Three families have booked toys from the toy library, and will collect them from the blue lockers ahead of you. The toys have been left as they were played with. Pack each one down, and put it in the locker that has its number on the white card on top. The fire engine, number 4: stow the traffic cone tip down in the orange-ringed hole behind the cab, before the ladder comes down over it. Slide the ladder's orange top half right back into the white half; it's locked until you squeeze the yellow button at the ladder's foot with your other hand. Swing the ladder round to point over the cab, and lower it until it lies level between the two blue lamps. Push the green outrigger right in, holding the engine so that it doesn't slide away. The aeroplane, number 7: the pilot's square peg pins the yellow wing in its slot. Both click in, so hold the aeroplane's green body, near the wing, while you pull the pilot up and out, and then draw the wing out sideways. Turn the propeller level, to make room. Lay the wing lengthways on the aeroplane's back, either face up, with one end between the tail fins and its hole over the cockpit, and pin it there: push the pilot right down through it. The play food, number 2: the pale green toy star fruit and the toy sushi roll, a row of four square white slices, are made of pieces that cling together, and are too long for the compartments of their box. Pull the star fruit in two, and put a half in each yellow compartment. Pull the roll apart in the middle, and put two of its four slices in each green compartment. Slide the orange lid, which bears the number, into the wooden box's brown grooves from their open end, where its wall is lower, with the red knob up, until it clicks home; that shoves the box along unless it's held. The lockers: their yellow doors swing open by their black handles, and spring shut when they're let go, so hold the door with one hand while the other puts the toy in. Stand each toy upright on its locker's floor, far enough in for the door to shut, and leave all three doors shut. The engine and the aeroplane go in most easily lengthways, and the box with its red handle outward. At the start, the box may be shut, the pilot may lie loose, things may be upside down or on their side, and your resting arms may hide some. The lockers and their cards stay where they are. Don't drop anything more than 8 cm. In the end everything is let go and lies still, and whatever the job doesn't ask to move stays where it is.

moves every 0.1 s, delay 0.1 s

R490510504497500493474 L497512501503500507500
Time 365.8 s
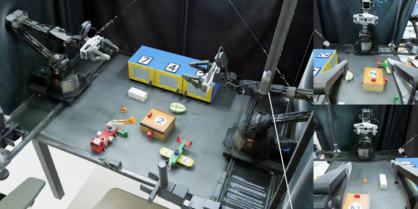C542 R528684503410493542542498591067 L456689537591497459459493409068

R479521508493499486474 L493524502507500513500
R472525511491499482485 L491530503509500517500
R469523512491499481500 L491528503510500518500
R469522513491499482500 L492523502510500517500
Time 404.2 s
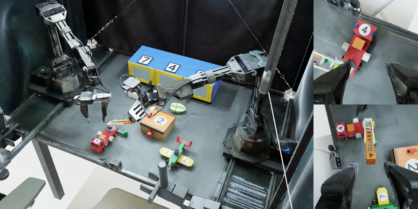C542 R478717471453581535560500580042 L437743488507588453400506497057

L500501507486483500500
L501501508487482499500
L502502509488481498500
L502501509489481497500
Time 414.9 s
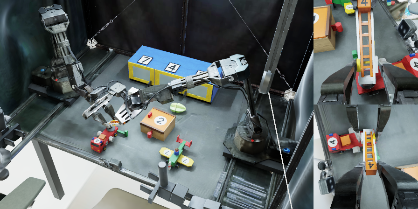C542 R464733482456583535561500579018 L454750490568550446438500422035

R497503503
R498504502
R497504502
R498503502
R498503502
R497503502
R498504503
R498503502
R498504502500500500519
R498503502500501500519
R498501501500501501513
R498499502
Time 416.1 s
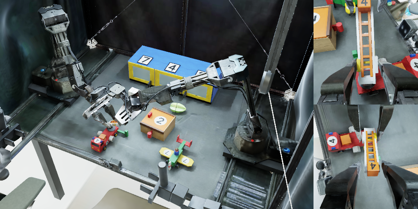C542 R464735482456583535560498580035 L455750490568550446438500422035

R498497501
R499497500
L499500498
R499498500 L498500498
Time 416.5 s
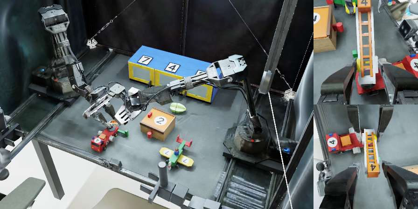C542 R464734483456583535561499580035 L455750490568550446438500422035

L498500498501501500490
R507488495 L498501498502501500490
R514478491 L498500497502501500490
R522477489503503503500 L496502497503506500490
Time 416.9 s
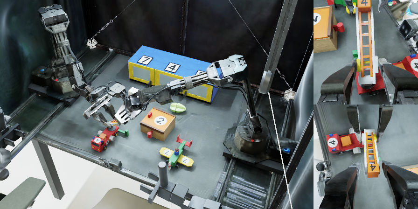C542 R465731483456582536562499579035 L455749490568550447438502422035

R526485487505505504500 L496501496503511501490
R529496487507505504500 L496503497503514502490
R531501493509505504500 L495503497503517502490
R529503495510506504472 L497503500503516502490
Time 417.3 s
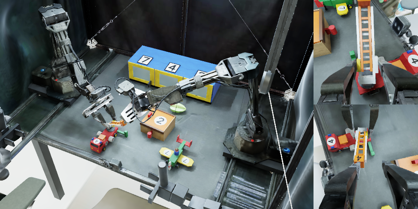C542 R472727480454577543568500574036 L453749488560552439428502430035

R528505494510505504472 L498503502504516501490
R524511495510505505484 L497502500504516501490
R521516498510506505500 L498502500505516501490
R515524501510506504500 L499502500505515500490
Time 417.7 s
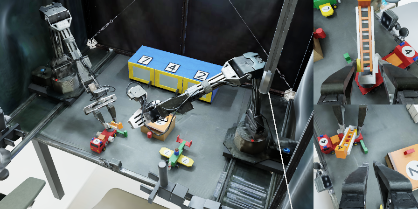C542 R479729478452569554575500567005 L452750488546555430416501445035

R511530503511506504500 L499502500505516500490
R507541506511506502500 L499502500505516500490
R502545507512506503500 L499502500505517501490
R503533505509504500500 L500502500503512500490
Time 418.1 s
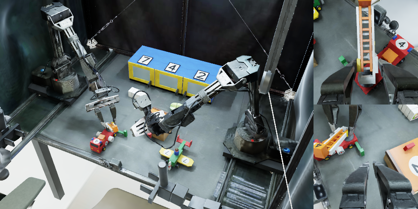C542 R480738479452559565581501559005 L451750487531559425407501462035

R502533506509503500500 L500502500503512500490
R500537507508504502500 L499502499504513501490
R499535507508504502500 L500502500504512501490
R496532505508504502500 L501502501504513501490
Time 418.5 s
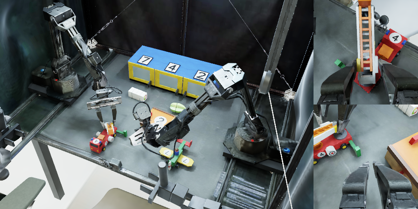C542 R479750482455552572585500553005 L449751487518562424402502478035

R495529505507504502500 L501501500504513501490
R495527505507503502500 L501501501504512501490
R498519503505502501500 L502500500502508500490
R495511505504502500500 L502500500502507500490
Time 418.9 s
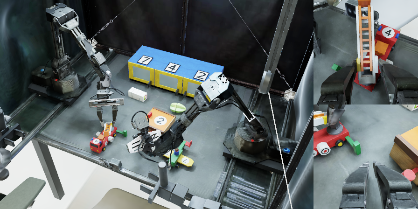C542 R476760484456546577587500549005 L448751487505566425400502495035

R492506506503501500500 L502500500502507501490
R492504507 L503500500502507501490
R495504508 L503501501502506501490
R495503506 L503500500502505500490
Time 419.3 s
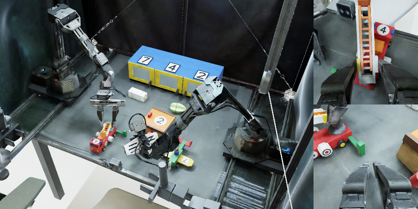C542 R473762485456544579588501548005 L447751487497568426400502506035

R497503505 L504500500501503500490
R499502503 L502500500503508500490
R502502503 L501501501505514501490
R503501502 L500501502506518500490
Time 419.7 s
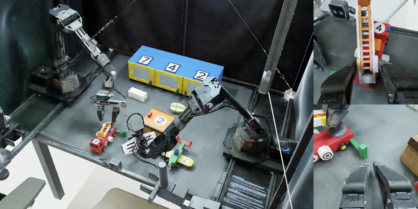C542 R471762486456544579588501548005 L447752487489570430402502517035

R503500502 L500501502506519500490
R503500502 L500501502506520499490
R503501502 L500501501506520499490
R503500502 L501500499504512499490
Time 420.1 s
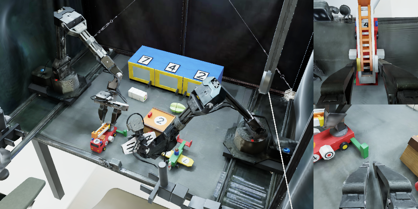C542 R471762486456544579588500548005 L446752489472575440409500542035

R503500501 L501500498502505499490
R503501501 L502499497
R502502501 L502499496
R503502502 L501499496
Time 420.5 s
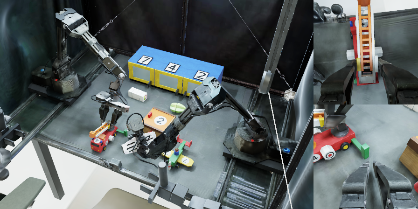C542 R471762486457543579588500548005 L446753490468577445413500550035

R502501501 L502499497
R502501500 L501499497
R501500500 L501499497
L502499498
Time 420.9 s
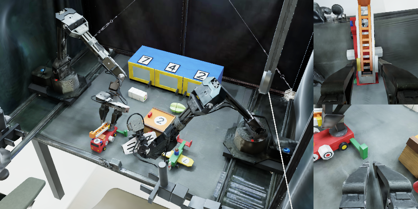C542 R472763487457543579588499548005 L446753489468577445413500549035

hold
hold
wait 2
R500501501 L500501500503498499490
R500500502501499501500 L500502500507496497490
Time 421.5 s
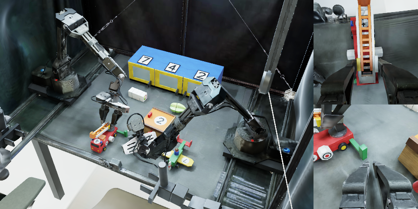C542 R472763487457543579588499548005 L446753489469577445413499548035

R499501503 L499503500510497495490
R497500504500498501500 L499505501512498494490
R493501506 L499505502513499494490
R489501507 L499505501513500493490
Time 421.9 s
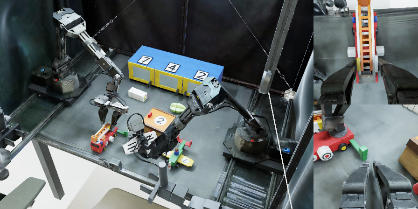C542 R471763488455542579587498550005 L446754488476586454410498543035

R485501508 L499505502513501493490
R481499507 L499505502514502493490
R480498506 L499504502509502495490
R479497506 L500502502505502497490
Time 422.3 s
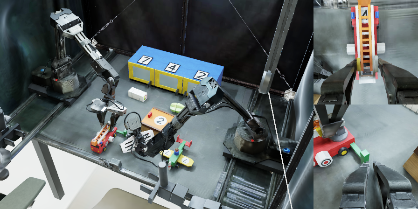C542 R468764490456543579587497550004 L446754488481592465410498543035

R478497508 L502502503
R478497510 L502503504
R478497508 L502502503
R480498507 L502503503
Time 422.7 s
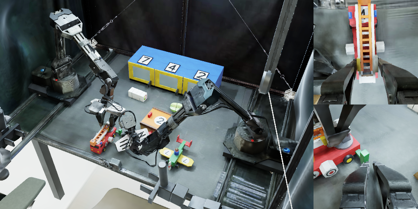C542 R462764492456542579586497550004 L445754488482593467410498544035

R484497506 L502503503
R490497504 L502502503
R492496502 L501502503
R493496502 L501502503
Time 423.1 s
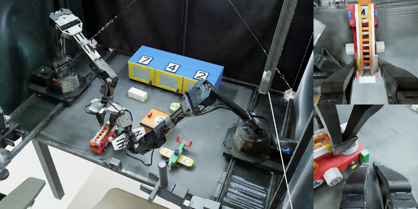C542 R459764494456543579587497550004 L446754488482593468410498544035

R494496501 L502502503
R496496500 L501502503
R499495499 L501502503
R501495499 L501502502
R504496497 L501502503
R506495497 L502502502
R506494494 L501501502
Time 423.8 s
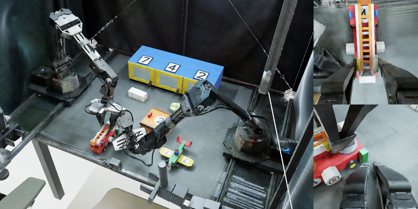C542 R460765494456543579587497550004 L446754488483593468410499544035

R503492495 L500502502
R500492494 L500502502
R499492494 L500502502
R498491494 L500502502
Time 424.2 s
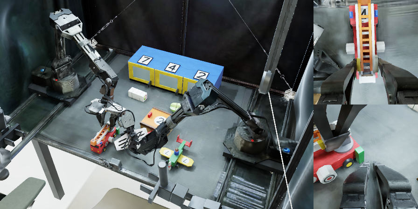C542 R462765494457543579587497549004 L446754488483593468410499544035

R499493495
R499494496 L499502502
R499497497 L500502502
R500498499 L500501502
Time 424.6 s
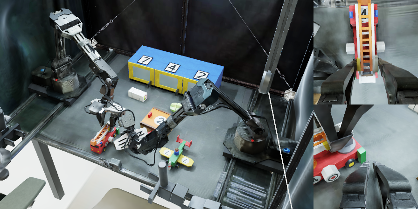C542 R462763493455542579587499550004 L446754488483593468410499544035

L500502502
L500502502
L500502502
hold
R505490495
R509477488 L500501502
R504475476500495500500 L501501502
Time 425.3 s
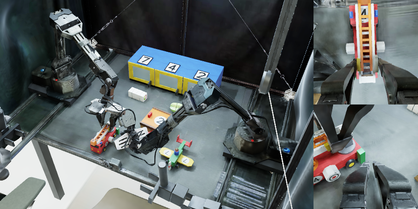C542 R463761492455542579587499549004 L446754488483593468410499544035

R497477468499492499500 L500502502
R495486472499493498500
R492489472499493499500
R487488470499492500500 L500501502
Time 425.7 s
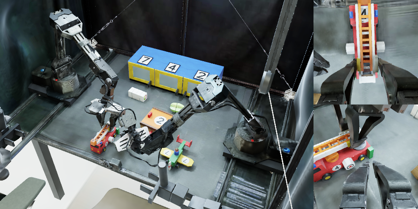C542 R462753482450543575583499556004 L446754488483593468410499544035

R485488469499491500500
R480488466499491501500
R476489465498491501500 L500502502
R478491469498492501500 L500502502
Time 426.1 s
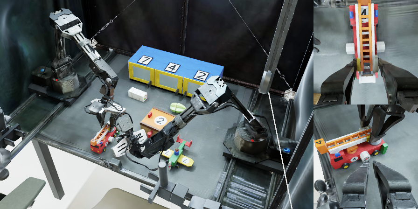C542 R458750472443543570577498564004 L446754488483593468410499544035

R476498469499492499500
R472501469499492499500 L500502502
R475503472499493499500 L500502502
R472504476499494500500 L500501502
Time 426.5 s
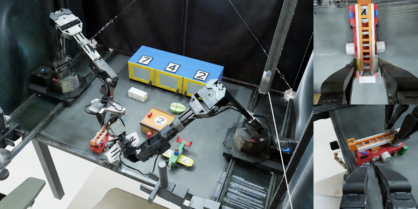C542 R450746462436544563570499571004 L446754488483593468410499544035

R468505480499494500500
R476505487499496500500 L500502502
R477506495 L499502502
R476506502 L500501501
